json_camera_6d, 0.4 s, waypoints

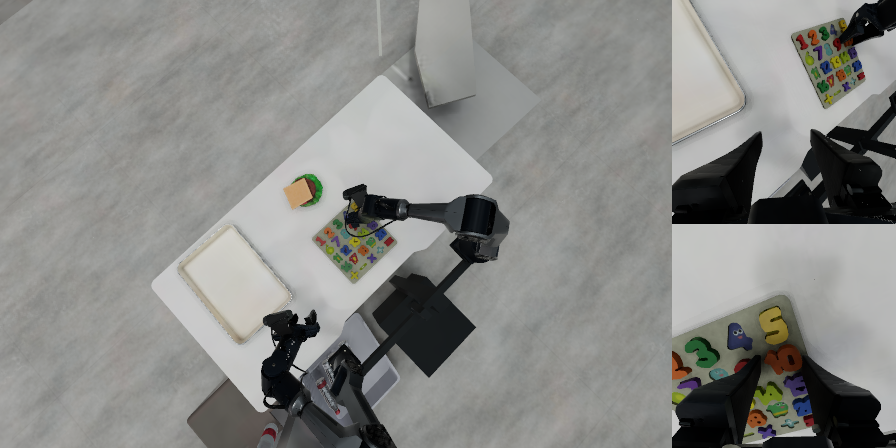R 99 -24 934, -2 12 99, 94 -33 5, 48. L -99 285 791, 21 -31 93, 90 -31 -30, 60. Camera 943, 0 -12 -99
{"right": {"position": [0.099, -0.024, 0.934], "rotation": [-0.339, -0.935, 0.105, 0.941, -0.335, 0.054], "gripper": 0.048}, "left": {"position": [-0.099, 0.285, 0.791], "rotation": [-0.383, -0.898, -0.215, 0.900, -0.311, -0.304], "gripper": 0.060}}

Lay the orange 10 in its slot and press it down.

{"right": {"position": [0.097, -0.025, 0.932], "rotation": [-0.340, -0.935, 0.104, 0.940, -0.336, 0.053], "gripper": 0.048}, "left": {"position": [-0.099, 0.285, 0.790], "rotation": [-0.383, -0.898, -0.215, 0.901, -0.311, -0.304], "gripper": 0.060}}
